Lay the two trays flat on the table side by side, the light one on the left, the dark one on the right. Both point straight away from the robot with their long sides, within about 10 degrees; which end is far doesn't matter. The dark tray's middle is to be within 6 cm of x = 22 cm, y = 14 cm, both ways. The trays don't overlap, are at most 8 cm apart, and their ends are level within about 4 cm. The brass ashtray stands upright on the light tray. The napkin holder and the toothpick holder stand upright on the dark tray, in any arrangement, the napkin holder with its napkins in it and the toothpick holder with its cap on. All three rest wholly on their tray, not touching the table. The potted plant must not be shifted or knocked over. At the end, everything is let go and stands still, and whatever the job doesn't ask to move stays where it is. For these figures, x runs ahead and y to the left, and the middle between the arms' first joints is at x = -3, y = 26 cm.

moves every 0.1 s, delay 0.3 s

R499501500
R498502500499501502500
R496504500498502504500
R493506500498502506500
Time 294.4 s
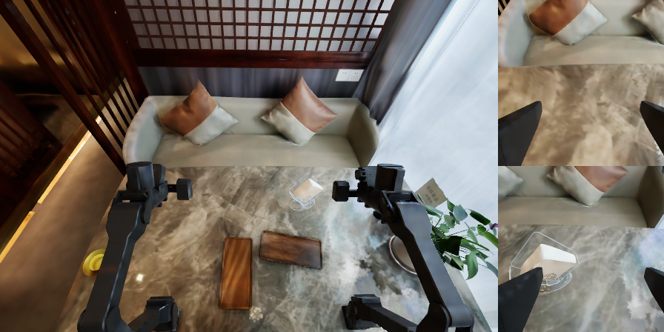C551 R592648352500564577600500500087 L437647352500561579600498502086

R490509500497503508500
R488512499496504509500
R485514499495505511500
R483515498494505512500
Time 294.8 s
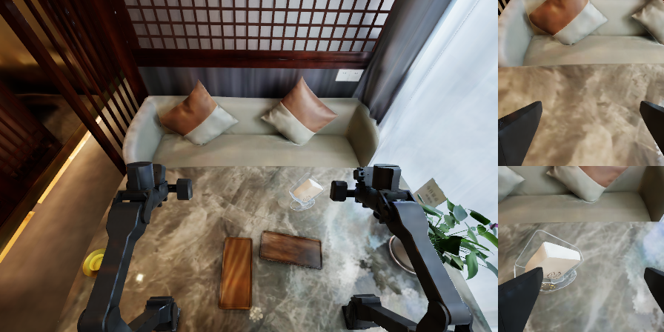C551 R590650352498565576600505498087 L437647352500561579600498502086

R482516497493506513500
R481518496492508513500
R480520495491509514500
R478521494490509514500
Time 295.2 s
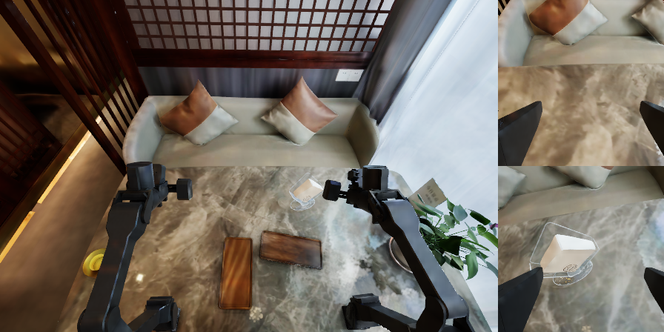C551 R584656352494570571598519490087 L437647352500561579600498502086

R478522492489510514500
R477523490489511514500
R476523489488512514500
R476524487487513513500
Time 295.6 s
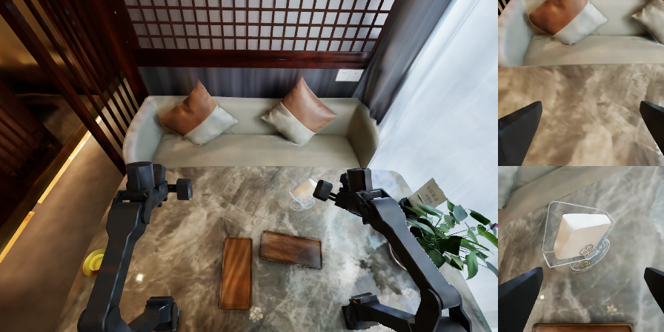C551 R576664349489577562591534474087 L437647352500561579600498502086

R477523486487514513500
R477524484487515512500
R478523483487516510500
R479523482486516509500
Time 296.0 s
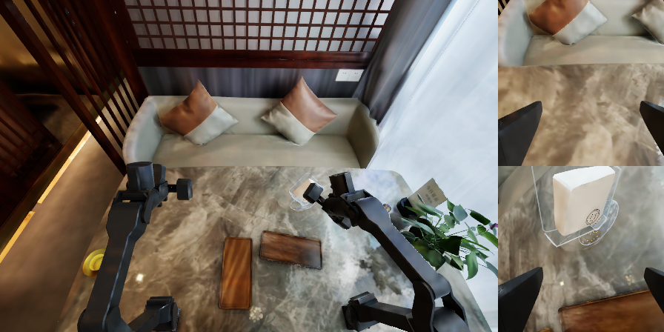C551 R567673344485585551577542453087 L437647352500561579600498502086

R480522481486516508500
R482522480486517507500
R483521479487518506500
R484520478487517505500
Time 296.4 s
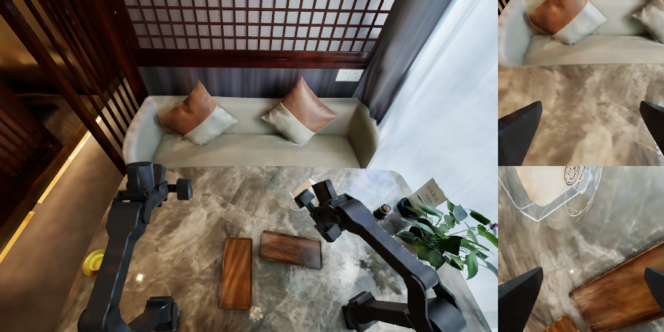C551 R558682337484591538559540430087 L437647352500561579600498502086

R485519478487517503500
R487518478488517502500
R489517479489517501500
R490516479490517500500
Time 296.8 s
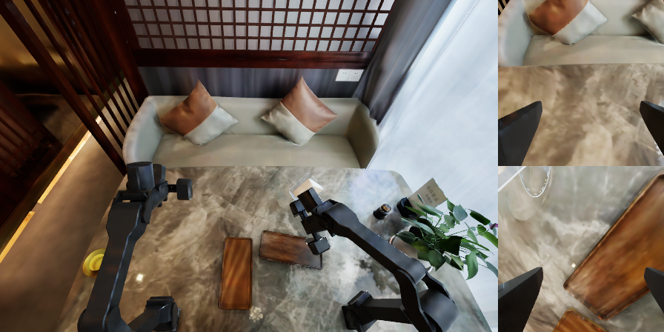C551 R552690329485596525537529412087 L437647352500561579600498502086

R492515479491516500500
R493514480492515499500
R494513481493514498500
R496511483493513498500
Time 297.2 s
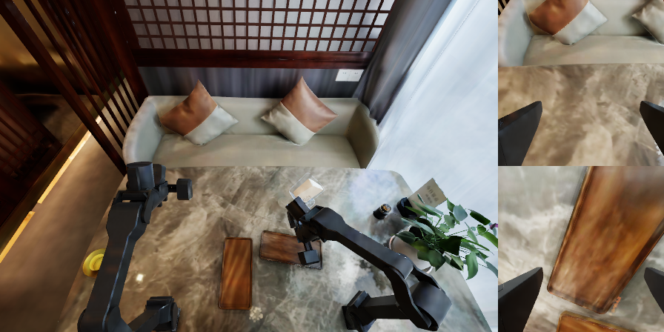C551 R548697320490598514516516403087 L437647352500561579600498502086

R497510484494512498500
R498509487495511498500
R497507488496509498500
R498506490497508498500
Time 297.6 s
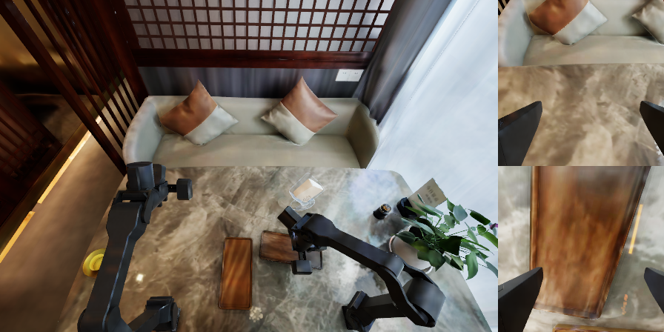C551 R546702313495600507497507400087 L437647352500561579600498502086

R499505492498506498500
R500504494498504499500
R500502497499503500500
hold
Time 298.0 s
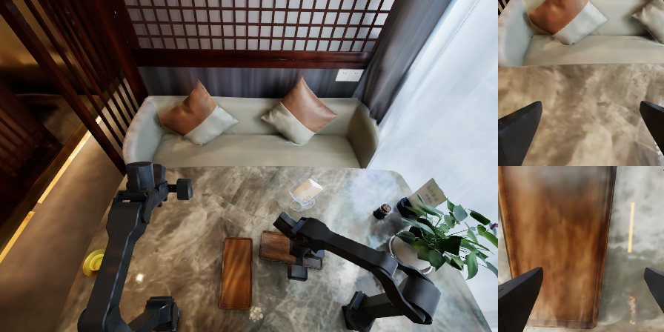C551 R545704308499600502486502401087 L437647352500561579600498502086

hold
hold
hold
hold
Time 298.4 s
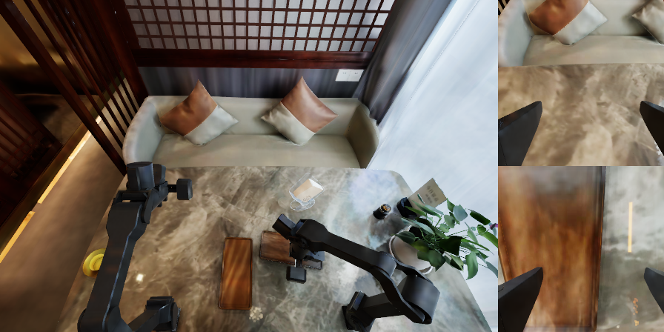C551 R545705307500600501482501402087 L437647352500561579600498502086

hold
L505505500498501499500
L520519497493502495500
L539538492486504492500
L556555483480506489500
L565566470474506490500
L568572455470506493500
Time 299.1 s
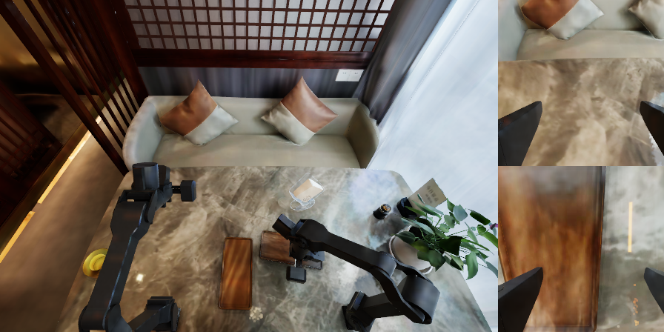C551 R545705307500600501482501402087 L442652351504566575600494499086

L563571441469505497500
L552567431470503502500
L537560427472502507500
L523550430476501510500
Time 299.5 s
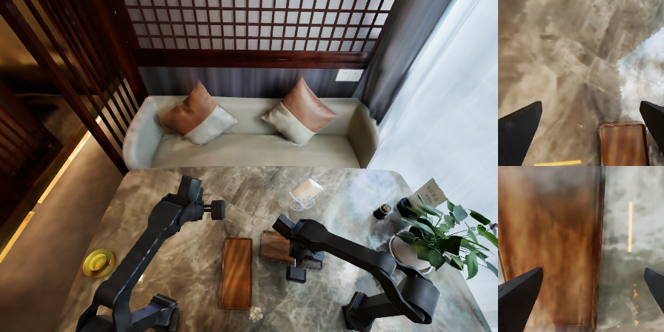C551 R545705307500600501482501402087 L468678337519587546598481496086

L510540439481501512500
L503528452487500511500
L499515472493500507500
L500505489498500503500
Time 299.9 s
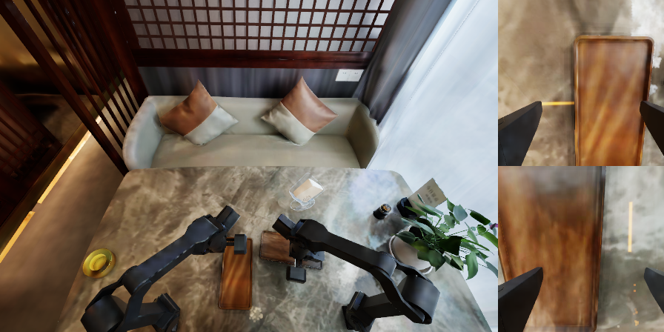C551 R545705307500600501482501402087 L482700309510599511599490499086

hold
hold
hold
hold
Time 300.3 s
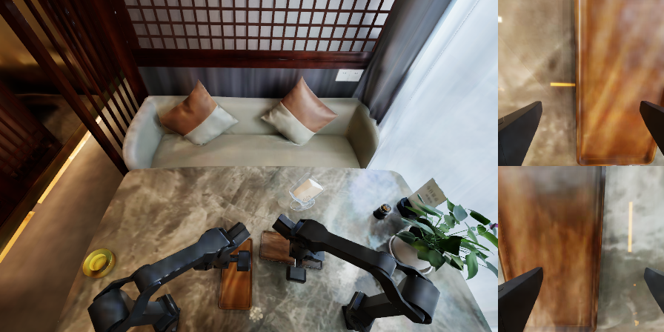C551 R545705307500600501482501402087 L482706299502600501600498499086

R500504498500500500460 L497505500500500500460
R500508497500500499460 L495510499500500500460
R500507497499500499460 L496509499500500500460
R499506498500500500476 L498507499500500499475
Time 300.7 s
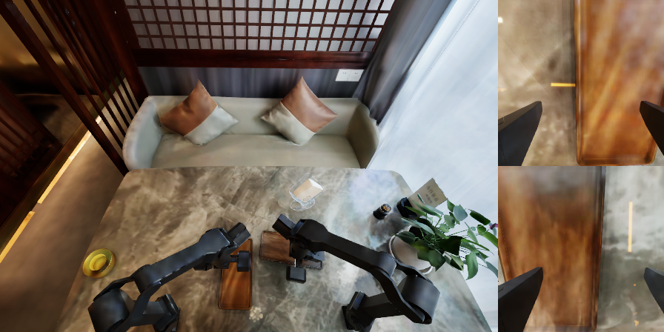C551 R545706307500600501482501402079 L482706299502600501600498499079

R500507497 L497508499
R500508498 L496509498
R500507499 L497508499
R500507499 L498507499
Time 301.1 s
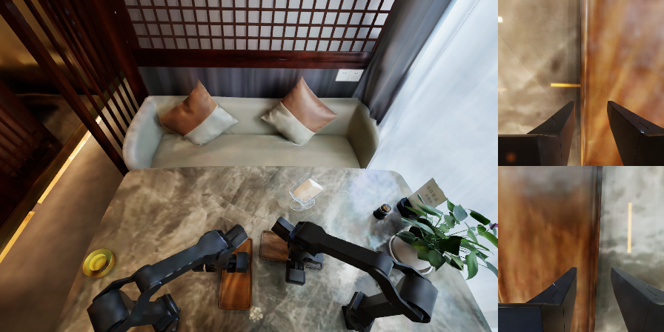C551 R545708306500600501482501402027 L481710299502600502600498499026

R500506499 L498507499
R500505499 L499506499
R500505499 L499506499
R500505500 L499506500
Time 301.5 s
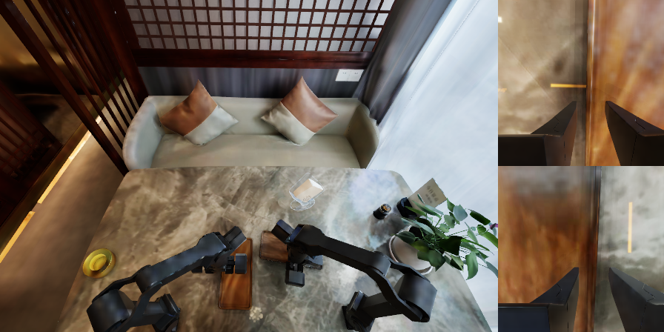C551 R545711305500600501482501402025 L480713298502600502600498499025

R500505500 L500506500
R500504500 L500505499
R500505499 L500505499
R500504500 L500505500
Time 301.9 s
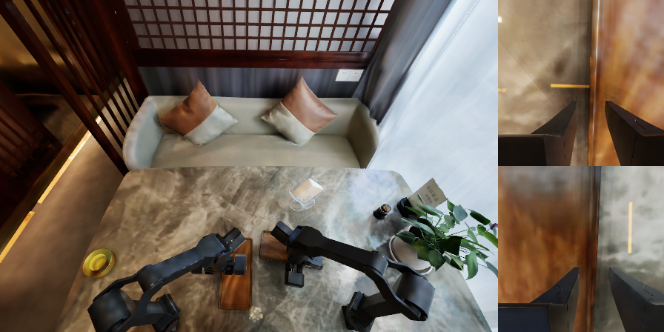C551 R545713305500600501482501402025 L479715298502600502600498499025

R500503500 L500503500
L500502499
R500502500 L500502499
R500501500500500500475 L500502500500500500475
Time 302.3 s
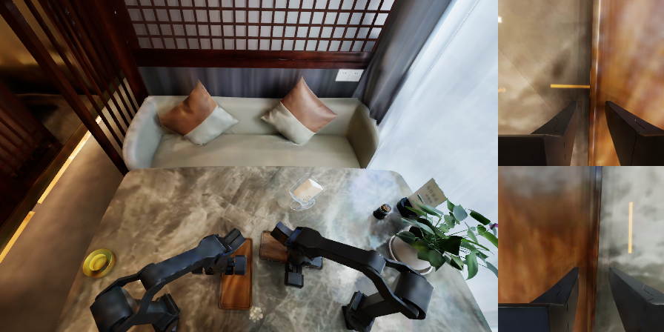C551 R545715305500600501482501402025 L479717298502600502600498499025

R500500500500500500475 L500501500500500500475
R500500500500500500488 L500500500500500500488
hold
hold
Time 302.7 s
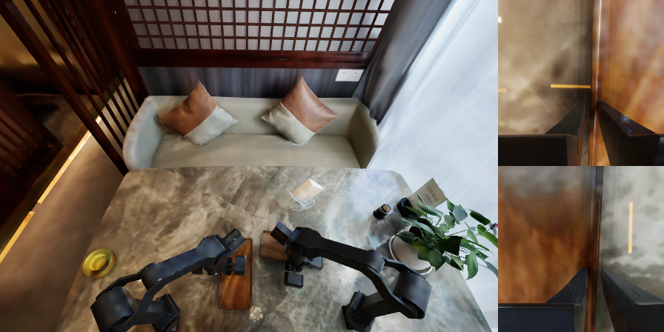C551 R545715305500600501482501402008 L479717298502600502600498499008

hold
R500494500 L500494500
R500489499 L500489499
R499490501 L501491500
R500496500 L500496500
hold
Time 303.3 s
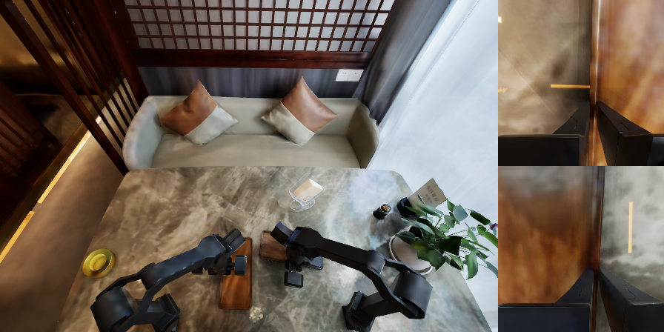C551 R545714305500600501482501402004 L479716298502600502600498499004

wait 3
R503500501500493500496 L502499504
R506500501500485500496 L504500506
R508500501501481499496 L505500508
R509500501501481499496 L505500508
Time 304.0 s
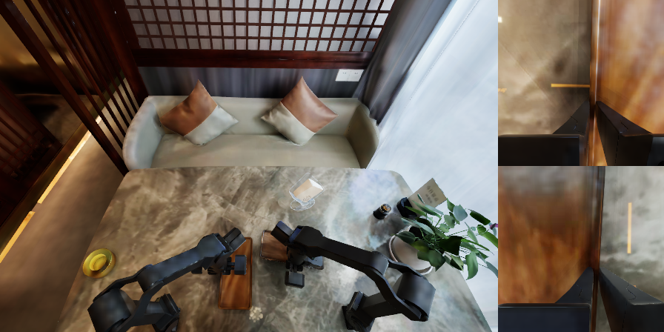C551 R545713305500600501483501401004 L479714298502600502600498499004

R508500502500482499496 L505500508
R508500501500481500496 L505500507
R508500502501481500496 L504500507
R508501501501481499496 L504500508500499500496
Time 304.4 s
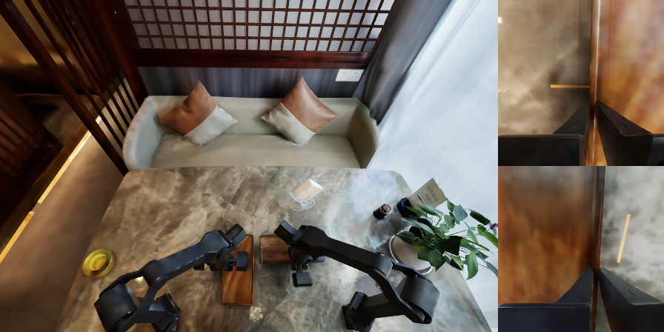C551 R548713305500600501507501400004 L481714301502600502600498499004

R507500503501481499496 L505500508
R507500504500481499496 L505500508
R507500505500481500496 L505500507
R507500505501481500496 L505500507
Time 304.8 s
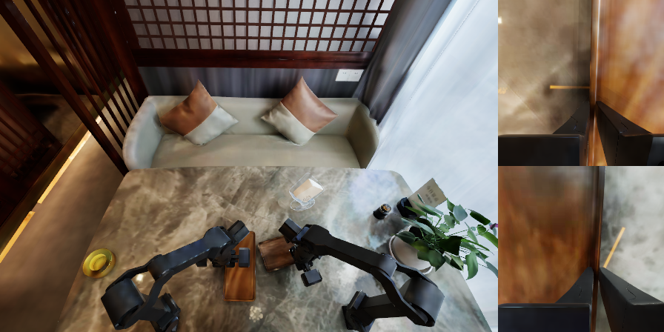C551 R551713306500600501533501406004 L483714304502600502600498500004

R507500505501481499496 L505500508
R507500506501481499496 L504500508
R505500506500481500496 L504500507
R505500506500481500496 L505500507
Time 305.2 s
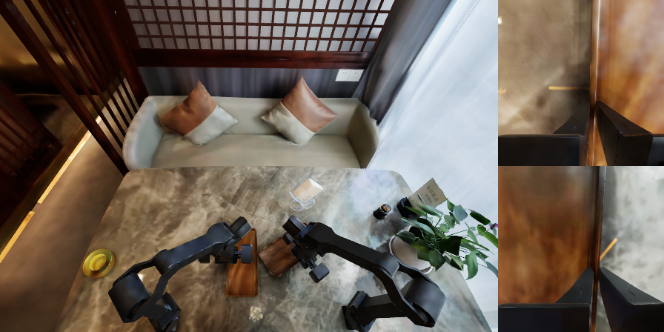C551 R554713308500600501556501417004 L485714307502600502600498500004

R505500507501481499496 L505500507
R504499508501481499496 L505500508
R504500508500481499496 L505500508500499500496
R503500509500482500496 L505500508
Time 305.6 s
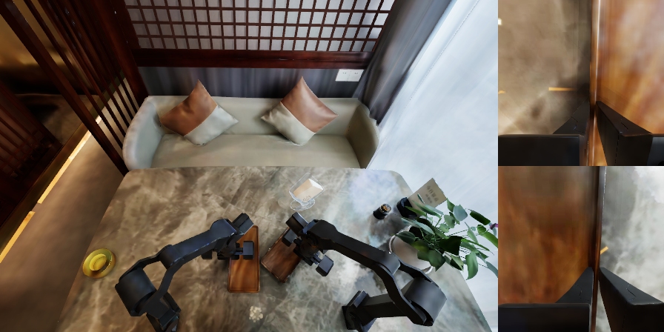C551 R556713310499600501576501435004 L486714310502600502600498500004

R503500509501481500496 L504500508
R502499509501481499496 L504500508
R501499510501481499496 L505500507
R500500509500481499496 L505500507
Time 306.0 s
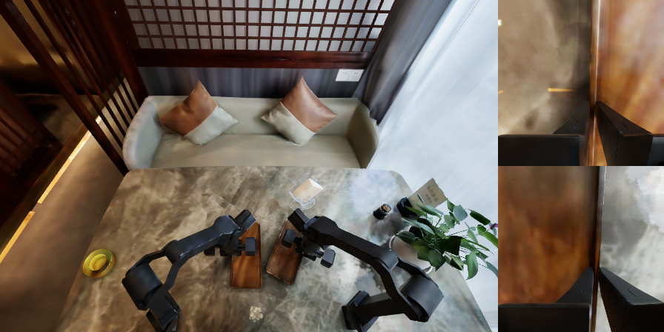C551 R558713313500600501590501457004 L488714314502600502600498501004

R499500510500482499496 L505500507
R498500511500482500496 L504501507
R497502509500485500496 L504503507
R496505506500489500496 L503504505
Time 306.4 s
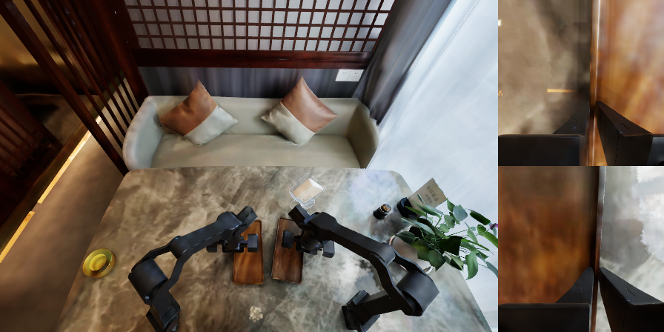C551 R558713317500600501598500482004 L490714317502600502600498501004

R496506503500495500496 L502505502
R498506502 L501505501
R500504501 L500505500
R500503500 L500503500
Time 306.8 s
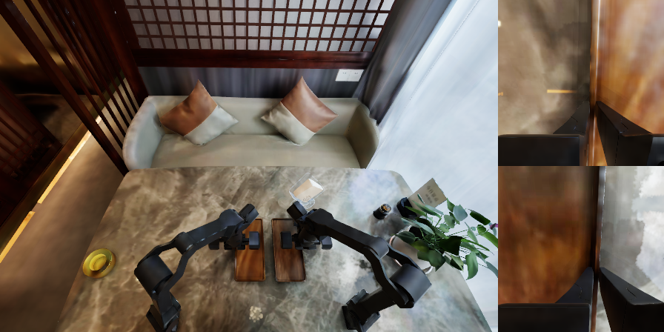C551 R556714320500600501600500500004 L491716319502600502600498501004

R500501499500499500514 L500501499500499500514
R500500500500500500514 L500501499500499500514
R500500500500500500513 L499501500500500500513
hold
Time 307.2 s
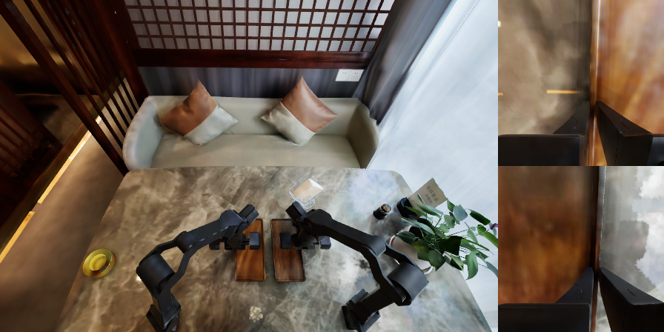C551 R556715320500600501600500500004 L492717319502600502600498501005

hold
hold
hold
R500495500 L500494500
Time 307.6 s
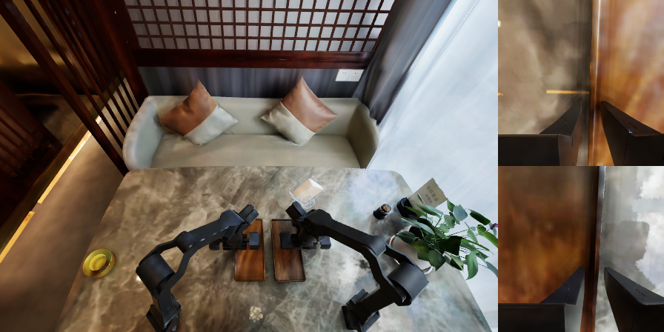C551 R556715320500600501600500501017 L492717319502600502600498502017

R501489500 L500488500
R501487500500500500540 L500487500500500500529
R500489500500500500540 L500489500500500500529
R500490499500500500540 L500490500500500500516
R500490499500500500521 L500490500
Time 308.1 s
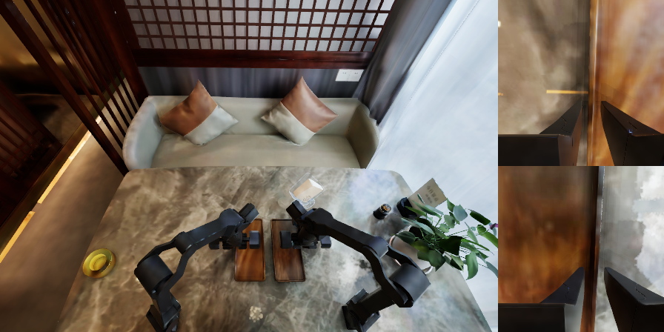C551 R556713320500600501600500501024 L491714319502600502600498502023

R500490500500500500507 L500490500
R500490500 L501489500
R500494500 L500494500
L500498500
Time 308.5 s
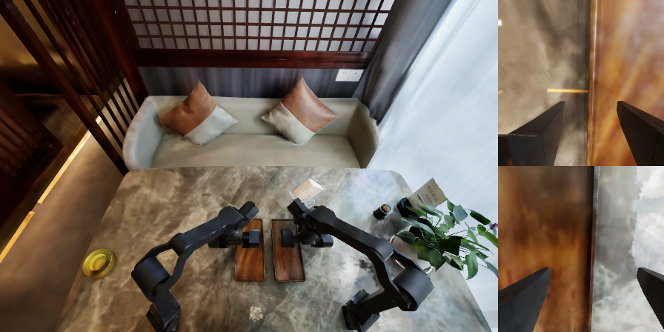C551 R556708320500600501600500501074 L491711319501600502600499502045

hold
hold
hold
L499500502500499500500
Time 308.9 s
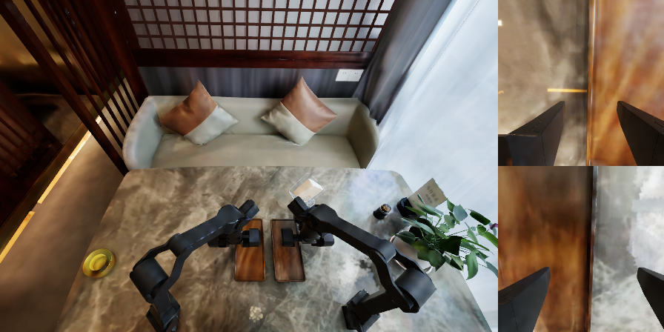C551 R556706320500600501600500501074 L491708319501600502600499502045

L494500506500497500500
L487499512500494500500
L479499518500490500500
L471499522500487500500
L464499525500484500500
L457499526500482500500
L449498526500480500500
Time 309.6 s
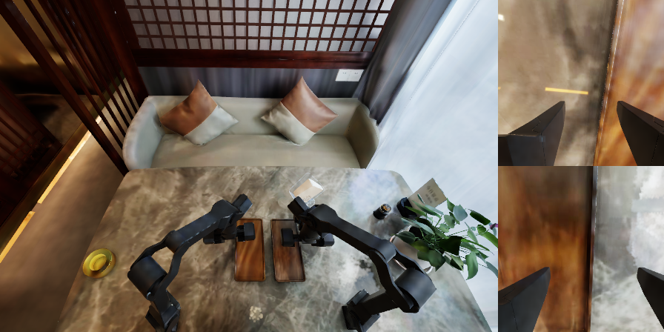C551 R556706320500600501600500501074 L485708324501600502599498512045

L442498524500478500500
L436498521500476500500
L431498516500475500500
L427498510500474500500
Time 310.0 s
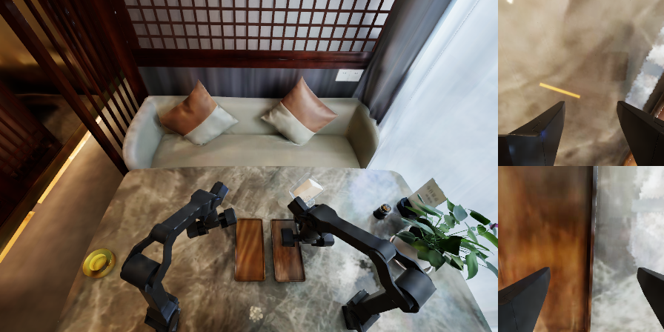C551 R556706320500600501600500501074 L466708334501600502593499537045

L424497503500474500500
L422497496500473500500
L422497488500473500500
L424498480500472500500
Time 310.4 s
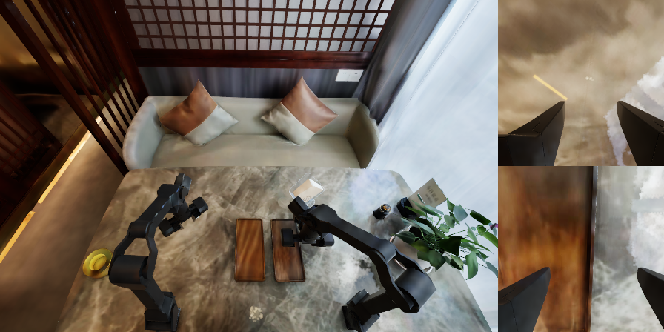C551 R556706320500600501600500501074 L438707340500600502574499567045

L428498472500473500500
L433498467500474500500
L438498462500474500500
L444498459500476500500
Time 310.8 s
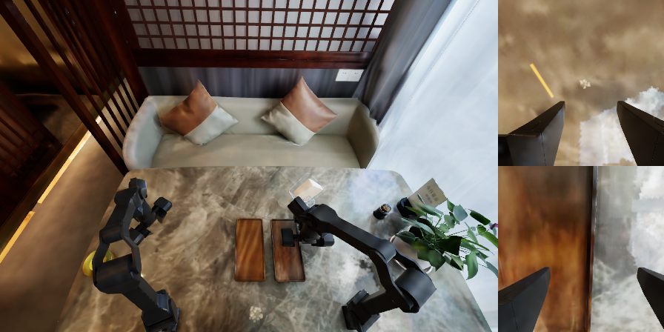C551 R556706320500600501600500501074 L407706334499600502543499590045

L451498457500477500500
L458498456500479500500
L464498458500481500500
L471498462500483500500
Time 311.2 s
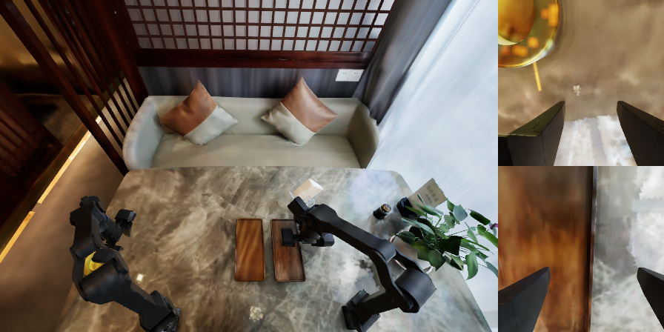C551 R556706320500600501600500501074 L383705318499600502509499600045

L478498467500486500500
L485500473500489500500
L489499480500492500500
L494500488500495500500
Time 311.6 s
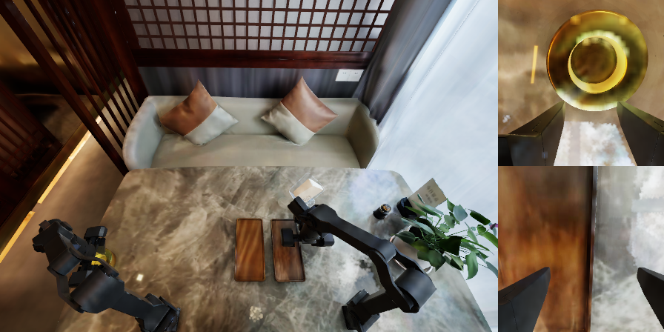C551 R556706320500600501600500501074 L370704302498600501484499599045

L497500495
hold
hold
hold
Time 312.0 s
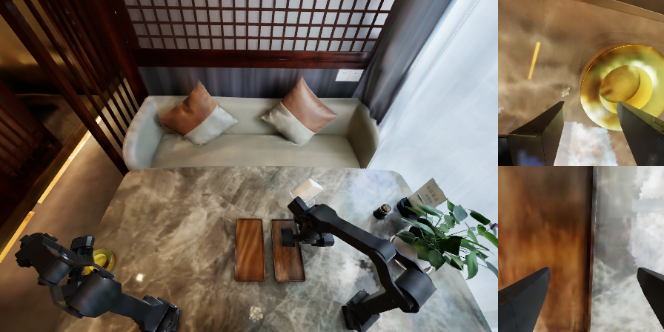C551 R556706320500600501600500501074 L366704294498600501474499596045

hold
R503499505501502499500
R512498518503509498500
R525495536506519497500
R542493550509528495500
R558491558511534493500
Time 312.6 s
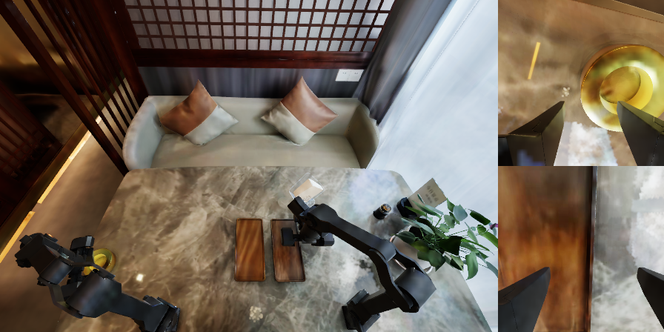C551 R557706322500600502600500499074 L366704294498600501474499596045

R575489559512539492500
R588487554513542491500
R597486545513543490500
R601486533513541490500
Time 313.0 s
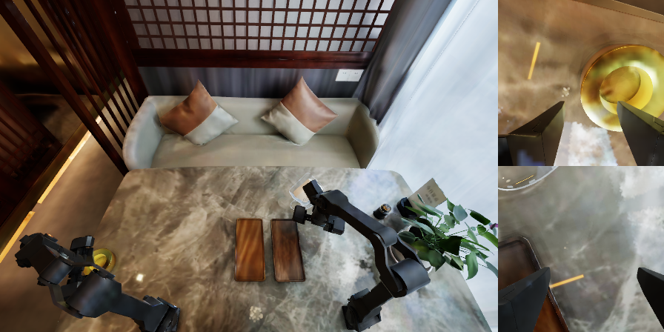C551 R575704341511599512592495460074 L366704294498600501474499596045

R596487519511537490500
R586489508509532491500
R566491501507525493500
R540494499504515496500
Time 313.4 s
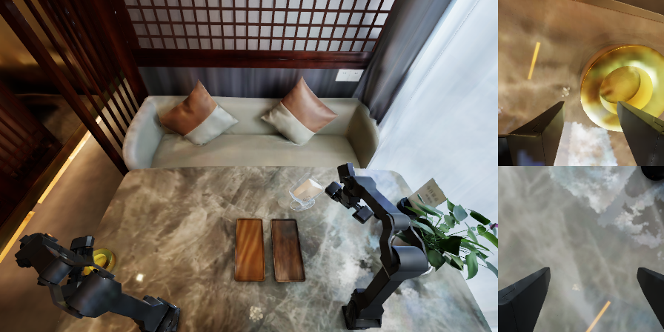C551 R613699358533593517554496416074 L366704294498600501474499596045

R516498499502506499500
R503500501
hold
hold
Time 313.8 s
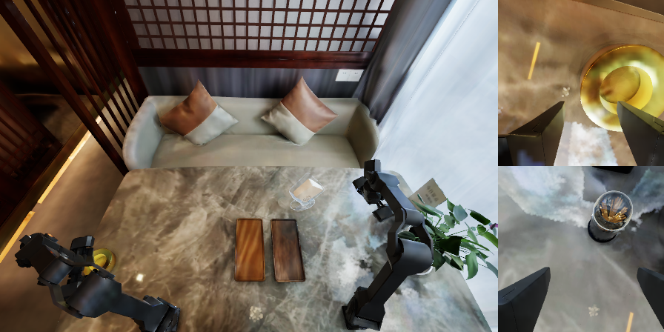C551 R635696359545588513526500404074 L366704294498600501474499596045

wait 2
R504504499 L500502500
R507507497 L499504500
R509510496 L499506500
R509510497 L500506499
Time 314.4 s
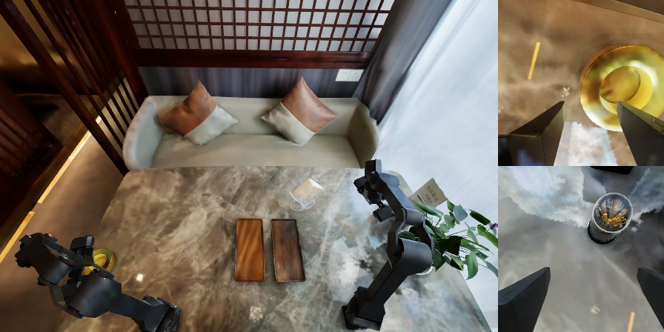C551 R636696360545588513526501403074 L366704294498600501474498596045

R508510497 L500506499
R508509497 L500506500
R509510497500499499500 L500506500
R509510498 L500506500
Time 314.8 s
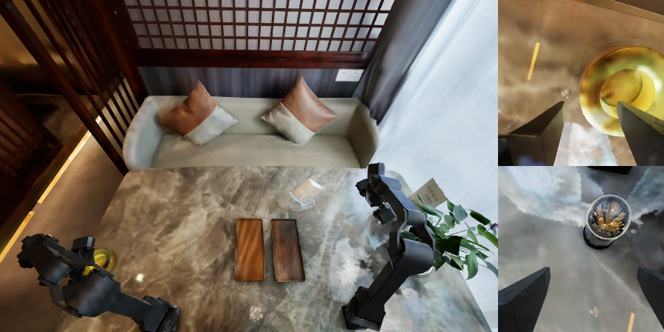C551 R639700358545588513526501403074 L366706294498600501473498596045

R509510498 L500506499
R509509497 L501506500
R509510497 L501506500
R509510498 L501507500
